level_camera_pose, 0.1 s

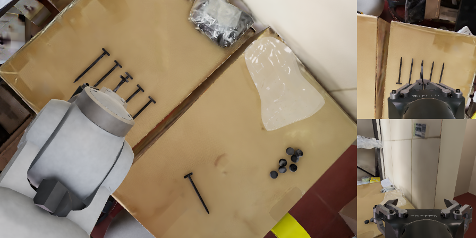R 482 524 -184, -25 25 93, 97 0 26, 102. L -43 645 -1, 3 99 16, -80 -7 60, 3. Camera 729, 12 99 -6, 99 -12 0
R620631204475525593597500526102 L489661250503599516420493560003

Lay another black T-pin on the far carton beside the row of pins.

L479664263502599517427490567000
